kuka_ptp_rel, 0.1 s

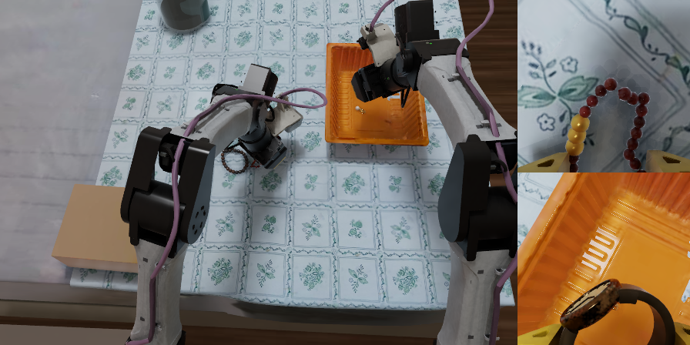R joints 6 128 111 -41 -11 -18, 553 -133 123, 49 26 -83, 47 -88 0, 47. L joints -16 127 92 -41 6 28, 446 80 14, 19 -17 -97, -70 -71 -1, 34. Camera -29 20 842, 46 8 -89, 6 -100 -6

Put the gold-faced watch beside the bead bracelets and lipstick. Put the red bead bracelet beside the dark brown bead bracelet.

R: GRIP(42.7)
L: GRIP(31.1)
